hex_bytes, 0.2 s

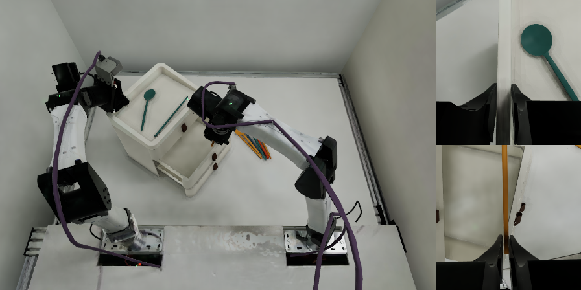R 6 744 456, 0 89 46, 90 19 -38, 4. L -294 697 575, 49 51 71, 83 -2 -56, 16. Camera 964, 2 87 50, 100 -2 0

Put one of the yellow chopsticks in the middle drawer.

7147497CD8347EA8CFFFF800800800800800800FFF
